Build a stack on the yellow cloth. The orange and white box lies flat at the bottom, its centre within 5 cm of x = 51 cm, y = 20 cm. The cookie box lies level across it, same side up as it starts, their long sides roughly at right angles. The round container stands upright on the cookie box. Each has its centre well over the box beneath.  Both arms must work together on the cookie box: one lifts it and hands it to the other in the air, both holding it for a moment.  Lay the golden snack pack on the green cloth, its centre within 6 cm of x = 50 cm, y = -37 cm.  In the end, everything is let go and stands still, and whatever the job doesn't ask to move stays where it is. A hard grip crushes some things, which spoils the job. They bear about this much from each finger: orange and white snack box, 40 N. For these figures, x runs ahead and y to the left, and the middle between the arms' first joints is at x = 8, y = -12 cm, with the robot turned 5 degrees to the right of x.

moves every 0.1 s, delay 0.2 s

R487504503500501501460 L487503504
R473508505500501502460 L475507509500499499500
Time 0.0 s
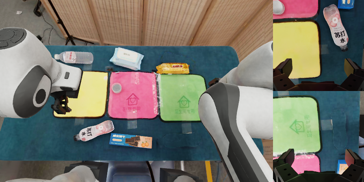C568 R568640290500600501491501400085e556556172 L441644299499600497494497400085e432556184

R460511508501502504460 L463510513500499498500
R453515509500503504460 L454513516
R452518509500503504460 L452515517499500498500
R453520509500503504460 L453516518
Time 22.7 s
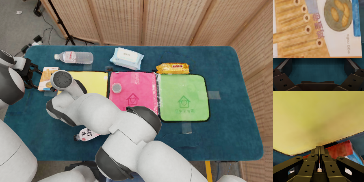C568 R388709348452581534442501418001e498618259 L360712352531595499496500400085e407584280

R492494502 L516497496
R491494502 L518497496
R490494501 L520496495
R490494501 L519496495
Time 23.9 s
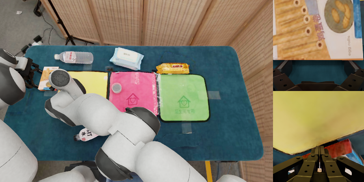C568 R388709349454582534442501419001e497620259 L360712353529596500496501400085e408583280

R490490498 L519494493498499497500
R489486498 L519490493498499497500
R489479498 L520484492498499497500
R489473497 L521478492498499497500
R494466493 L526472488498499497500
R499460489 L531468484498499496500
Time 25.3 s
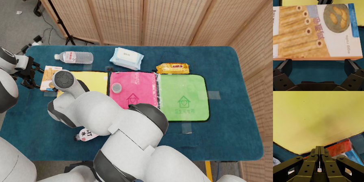C568 R397704344455582534440501420001e501604257 L371702347528596501498502400085e414571272

R524474467501496503499 L554499464499499496500
R524473468501496503499 L554499464499498496500
R524474468501496503499 L554499464499498496500
R524474469501495503499 L554499465499498496500
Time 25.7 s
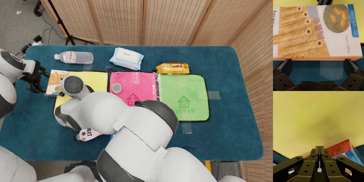C568 R407705338455583533441500419001e505595257 L380702341528596500499501400085e418567267

R523474469502495502499 L554499465499498496500
R523474470502495502499 L553499466500498496500
R522474470502495502499 L553499466500497497500
R521474470502496503499 L552500466500497497500
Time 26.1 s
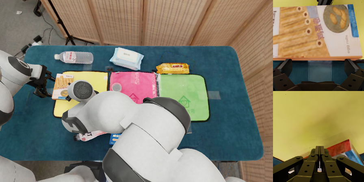C568 R416705332455583533441500419001e510588257 L389702335528596500499500400085e421562263

R513474476502496503499 L543499472500497497500
R510474477503496503499 L541500474500498496500
R507475479503495503499 L538500475499498496500
R506476479503495503499 L537501476499498497500
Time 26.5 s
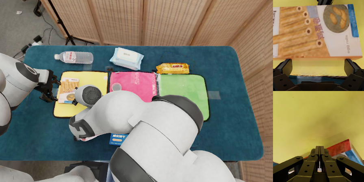C568 R424705326455583532442499419001e514583257 L397702329528596501500501400085e424559258

R502476482502495503499 L533501479499498497500
R500479485503496502499 L531503482500498497500
R497480487503496502499 L528505484500498497500
R495482488503496503499 L527507485500498497500
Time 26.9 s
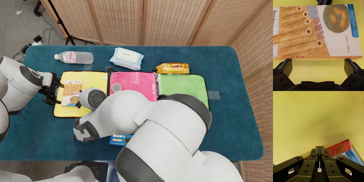C568 R429705323454583532442499419001e517580257 L402702325529596500500500400085e425557255

R495483488503496503499 L526507486499499497500
R495484488503496503499 L526508486499499497500
R494484488503495503499 L525508487500499497500
R492483490503495503499 L523507488500499497500
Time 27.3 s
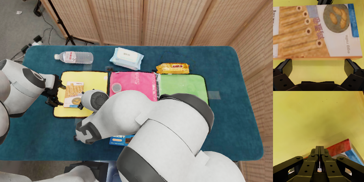C568 R431706321454583532442499419001e518580257 L404704324529596501501500400085e425557255

R490482491503495503499 L521505489500499497500
R487480492503495503499 L519504491
R486480492503495503499 L518503491
R486480492503495503499 L517503492
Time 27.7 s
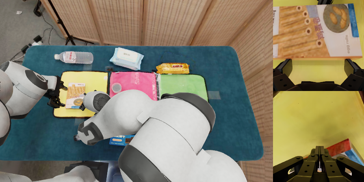C568 R433707320454583532441499419001e519580257 L406705322529596501502500400085e426557255

R486480493503495502499 L517503492
R486480493503495502499 L518503492
R486480493503495502499 L518503492
R486480493503495502499 L518503492
R486483492503495503499 L518509491
R486485491503495503499 L518515490
R486488491503495503499 L517519489
R485490490503495503499 L517522489
R484492491503495503499 L516521490
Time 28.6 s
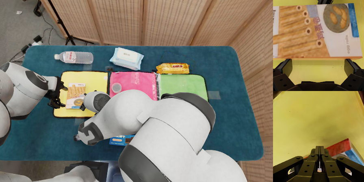C568 R434707320454583532442499419001e519580257 L406706322529596502502501400085e426557255

R483494491503495503499 L515519491499501497500
R482492492503495503499 L515514492499501497500
R481490493503495503499 L514510493499501497500
R487490494503495503499 L509507494499501497500
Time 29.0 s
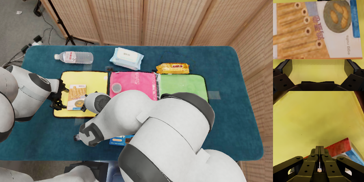C568 R434709319455583532442499419001e519580258 L407709321529596502502501400085e426558258

R492491495503495503499 L504506495499501497500
R497491496503496503499 L499506496499501497500
R503492497503496503499 L494505497499500497500
R508493498502495502499 L490505498499500497500
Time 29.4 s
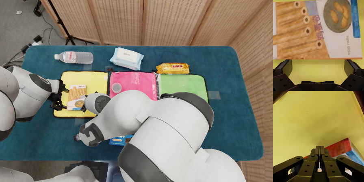C568 R434709319454583532442499419001e519581258 L407710321529596502502501400085e425559258

R512495498502495501499 L485504500499500497500
R513482496502495501499 L485491500499500496500
R512468494502496500499 L485478500499501496500
R513455489501494498499 L489466501499501496500
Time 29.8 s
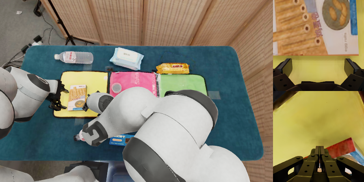C568 R436708321453582533442499419001e521580260 L405710321530595501502501400085e425559258

R515446485500493496499 L494457502500500496500
R523444479498490492499 L501452503500499495500
R530446474497488488499 L507451503500499495500
R539454469497487486540 L511452504500499495500
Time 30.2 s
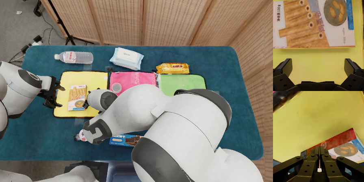C568 R438700322452581532442498418001e526575258 L402703322533595500500500400085e424557254

R544461464497487485540 L514455504499499496500
R548472459497486485540 L511468501499498497500
R550480456497486484540 L507481499
R551488455497486484540 L504492497
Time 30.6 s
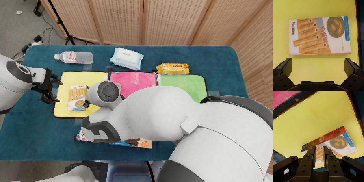C568 R445688317457587525449500414018e535564249 L405690325536593501500501400085e425553246

R551492455497487484540 L503498495
R551494455497487484540 L502499495
R551495456497487484535 L502499495
R552495456497487484526 L502499496
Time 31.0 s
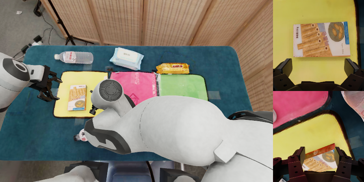C568 R455685308466593517458501409054e541557240 L406686326537593502501501400085e426552244

R552496457497488485517 L501499497
R553496458498488485508 L500499497
R553496458498488485500 L500499498
R554496458498488484500
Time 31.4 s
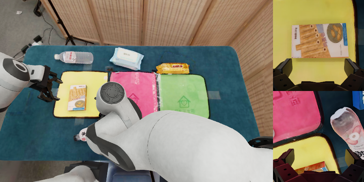C568 R466685298476597509467501406085e544553230 L406686325538593500501500400085e426552244

R554496459498488484500
R554497459497488485500
R554498459497488485500
R553501459497488485500
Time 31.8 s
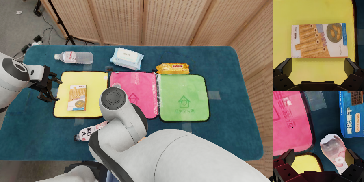C568 R477685288488599504476501403085e546550220 L406686325538593500501500400085e426552243

R552503460497488485500
R551507461499490488500
R551510462500492492500
R541508471501494494500
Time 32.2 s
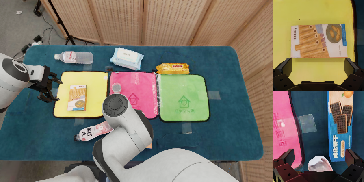C568 R488686279499600498484498401085e547549210 L406686324538593501501500400085e426552243

R539510474502496496500
R536510478502497497500
R534511480502497498500
R529509484502497498500
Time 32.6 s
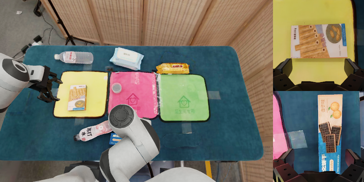C568 R497689271504600497487498401085e548549204 L406686324538593501501500400085e426552243

R526508487502497499500
R523508489502497499500
R522508489502497499500
R522508490502497499500
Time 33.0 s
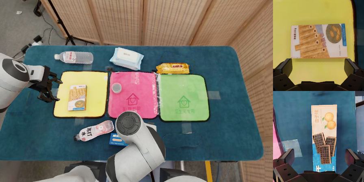C568 R501692267504600497487498401085e549549201 L406686324538593501501500400085e426552243

R521507490502496499500
R520507491502496499500
R519507491501497498500
R519506491501497498500
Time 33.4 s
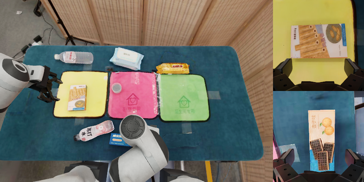C568 R504694266504600498487498401085e549549201 L406686324538593501501500400085e426552243

R517505493501497499500
R515503494501497499500
R513502495501497499500
R512501495501497499500
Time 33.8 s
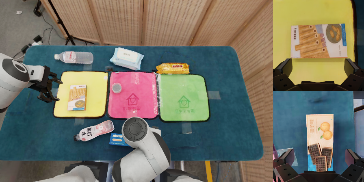C568 R506696265504600498487499401085e549549201 L406686324538593501501500400085e426552243

R512501495501497499500
R512501495501497499500
R511501496501497499500
R509499498
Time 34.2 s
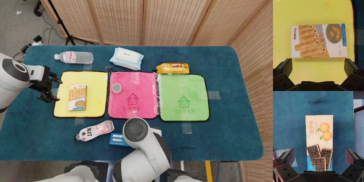C568 R506696264504600498488498401085e549549201 L406686324538593501501500400085e426552243

R505498499
R502498500
hold
hold
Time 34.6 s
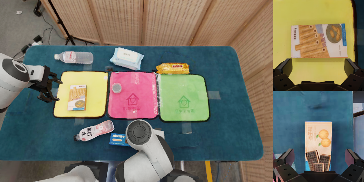C568 R509696263505600499490499400085e550549199 L406686324538593501501500400085e426552243

hold
hold
hold
hold
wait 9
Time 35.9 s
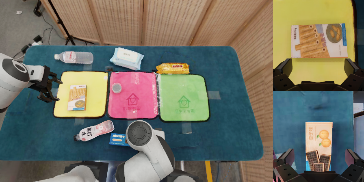C568 R509696263505600500491500400085e550549198 L406686324538593501501500400085e426552243

hold
R498500501
hold
hold
hold
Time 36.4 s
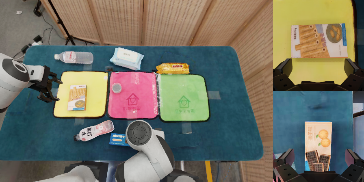C568 R509696263505600499491499400085e550549198 L406686324538593501501500400085e426552243

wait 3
R501510501501501498500
R500520501500501496500
R499528501501500495500
R496534501500500496500
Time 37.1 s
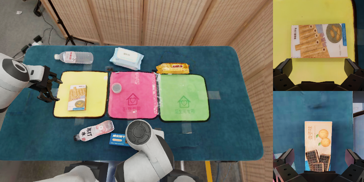C568 R509697263506600499490499400085e549549200 L406686324538593501501500400085e426552243

R493533500
R491530499
R489525498
R489520498
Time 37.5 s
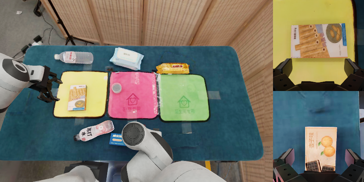C568 R511704264513599500491501400085e546549212 L406686324538593501501500400085e426552243

R489513497
R490508497
R492502498501500502460
R494499499502500502460
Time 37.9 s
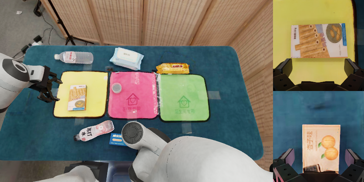C568 R510710264512599498490499400085e547551225 L406686324538593501501500400085e426552243

R496498499502500501460
R496497498502500501460
R497496498502500501460
R497496498502500501460
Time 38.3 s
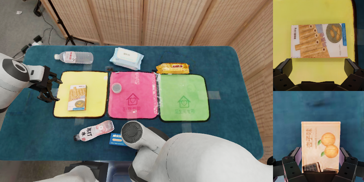C568 R509710264511599497490499401057e547551227 L406686324538593501501500400085e426552243

R497496497501499501460 L512496496
R498496498502498501460 L524493492500500498500
R499495498502497501460 L536489487
R499494498502497500490 L544485483500499497500
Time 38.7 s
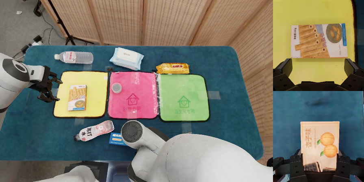C568 R508710264511599497488498401045e547551226 L407686324538593500501500400085e426552243

R500488498503497500490 L548481481501498497500
R501481498503497500490 L548479480502497497500
R503471499504497499490 L548479480502496496500
R506462499505496498490 L548479480502496496500
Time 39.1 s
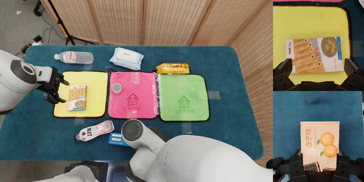C568 R508709264509599495487496401045e546551224 L417685321539592498499498400085e428551238

R508453500506496498490 L548481481502495496500
R509447501506496498490 L549482482502495496500
R510445506506496498490 L549483483502496496500
R509446511506497499490 L550485483502496496500
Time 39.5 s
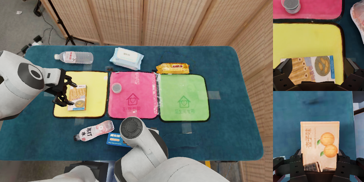C568 R507702263509599493487494401045e546550210 L429681317541591498499498400085e431549230

R507454521506496500490 L550486485502496496500
R503462530505496500490 L550488486502496496500
R500475537503495500490 L549489487502496496500
R500486542502494499490 L549491488502496496500
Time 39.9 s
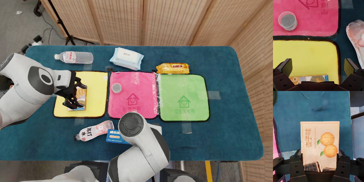C568 R508688267510599497489498401045e550550194 L442678314543590499500499400085e433548223

R499495546501494499490 L549493489502495496500
R497502547499494500490 L549495491501496496500
R494506547499494500490 L549497493501496496500
R491508548499494501490 L548499495501496496500
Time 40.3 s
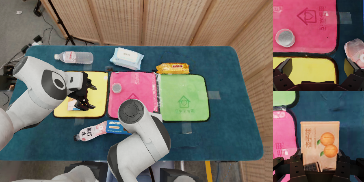C568 R508683278511599500492501400045e549550196 L456677312546589500501500400085e435548219

R490509549499494501490 L534498496501496497500
R488508550500494501490 L520499496500496498500
R488508548500494501490 L509499497500497498500
R488507543501495501490 L504498498500496498500
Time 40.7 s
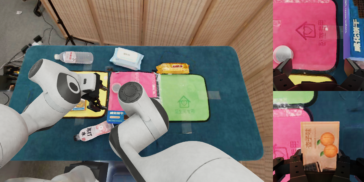C568 R508684291511599499496500400045e548549210 L468677311547588501502500400085e436548218

R488506536501496501490 L503498498500497498500
R489505524501497501490 L503498498500497498500
R490503519 L503498497
R491502516 L503498498
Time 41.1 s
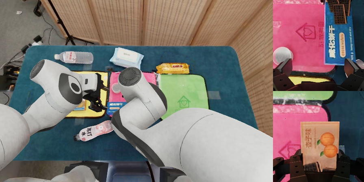C568 R507685302511599499501499400045e549550224 L469677311548588502503500400085e436548218

R493500516502498499490 L502498498
R494500515502498499490 L502497498
R494500514 L501497499
R495500513 L500498499
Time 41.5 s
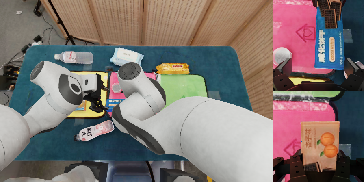C568 R506686307510600499503498400045e550552229 L470677310549587502505500400085e436548218

R495500512
R495499511502499499490
R495499508
R495498505
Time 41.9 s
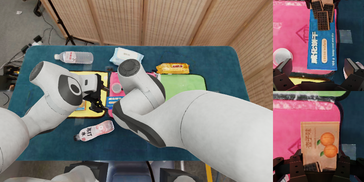C568 R505687310509600499503498400045e550552232 L470676310549587503505501400085e436548217

R495498503
R496498502
R496498502
R496498502
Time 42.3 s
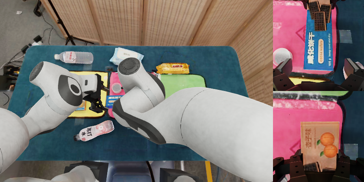C568 R505687311509600499504498400045e551553233 L470676310549587503505501400085e436548217

R496498501
R495498500
R495499499
R497499499
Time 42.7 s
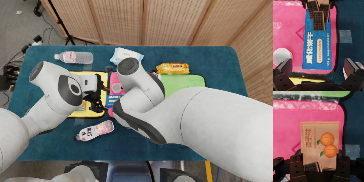C568 R505687312510599500504500400045e550553233 L470676310549587503505501400085e436548217

R499500499
hold
hold
hold
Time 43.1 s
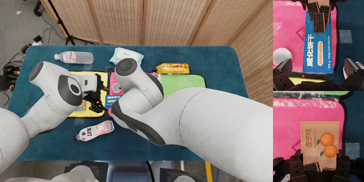C568 R504686312510599501504500400045e550553233 L470676310549587503505500400085e436548217

L506512501
L513522501499501500500
L516529502
L517533502500502501500
L514530504
L512525505
L509516507
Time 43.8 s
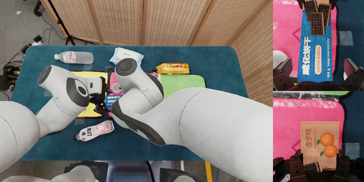C568 R504686312510599501504500400045e550553233 L474683309549587502505499400085e437548222

L506508508
L503503509501502499460
L502499509502502499460
L501498508502502499460
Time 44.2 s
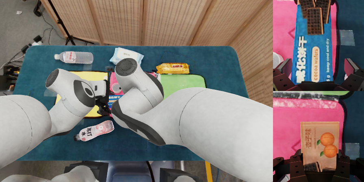C568 R504686312510599501504500400045e550553233 L475687308548588501505499400083e438549228

L501498507501501499460
L500498506501501499460
L500499503500502499460
R499499501 L500499501500502499460
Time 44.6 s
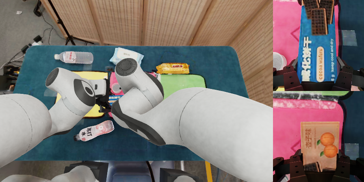C568 R505687311511599500504500400045e550553233 L475687310548588502505500400050e438549228

R498499501 L500499501500502499460
R498499501 L500499501500502499460
R499499501
R499499501 L500500501
